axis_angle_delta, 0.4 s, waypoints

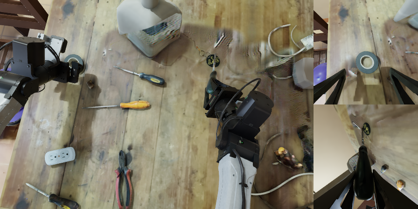R 594 -332 142, 79 27 -55, -60 21 -77, 35. L 634 153 71, 58 -7 -81, -12 -99 0, 97. Camera 385 -163 744, 21 -1 -98, 11 -99 4

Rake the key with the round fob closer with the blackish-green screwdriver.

right position: -4.0 0.5 0.1; rotation: 0.41 0.88 -0.25 5.1; gripper: 0.0
left position: 0.0 0.0 -0.1; rotation: 0.35 -0.80 -0.48 0.1; gripper: 9.7
